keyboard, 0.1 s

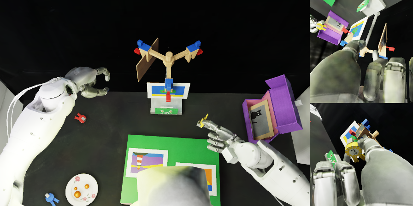R 174 975 397, -88 -16 44, 10 -98 -15, 32, tips -48 -78 198, -44 -116 199, -22 -77 99, -1 -79 92, 17 -86 81. L -182 891 521, 51 84 15, -6 -14 99, 27, tips -45 81 195, -43 115 196, -20 76 100, 0 78 94, 19 84 83. Camera 1232, 0 90 45, 100 1 0

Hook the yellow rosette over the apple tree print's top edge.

R> d1 f1 w1 k1 e1 x12
